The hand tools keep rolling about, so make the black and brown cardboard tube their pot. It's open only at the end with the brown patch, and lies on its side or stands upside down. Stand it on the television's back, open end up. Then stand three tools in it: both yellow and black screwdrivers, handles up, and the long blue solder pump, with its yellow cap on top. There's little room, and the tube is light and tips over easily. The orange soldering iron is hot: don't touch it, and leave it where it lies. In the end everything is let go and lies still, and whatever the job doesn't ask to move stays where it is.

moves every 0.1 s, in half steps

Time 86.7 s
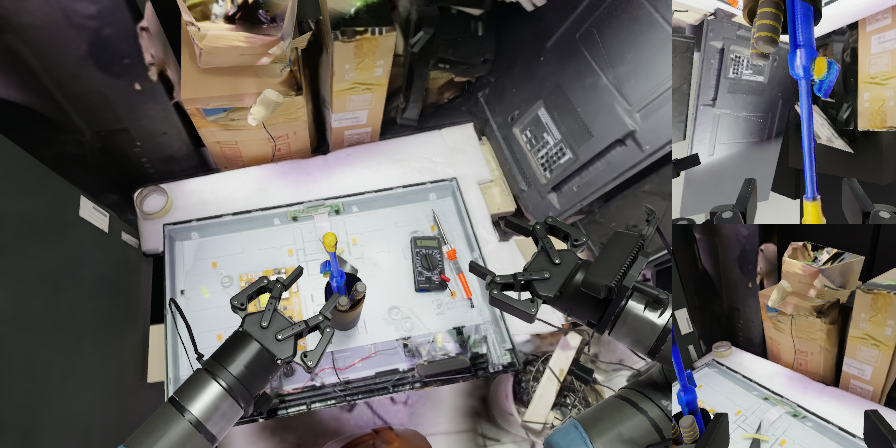C565 R552638308431535564568500573087 L494640294560522577421503561059

done
